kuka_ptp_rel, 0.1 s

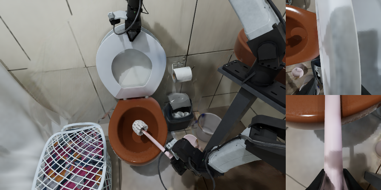R joints 117 204 127 19 8 11, -208 250 398, -11 53 -84, 97 23 2, 20. L joints 109 138 109 -45 0 -47, -173 701 815, -10 25 -96, 41 89 19, 39. Camera -438 69 1122, 30 62 -72, 88 -48 -4

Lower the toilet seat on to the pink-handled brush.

R: PTP_REL {A1 0.01, A2 0.52, A3 1.08, A4 -0.58, A5 0.01, A6 0.01}
R: GRIP(0.0)
L: PTP_REL {A1 0.90, A2 -1.39, A3 -2.52, A4 0.86, A5 0.54, A6 0.41}
L: GRIP(39.8)
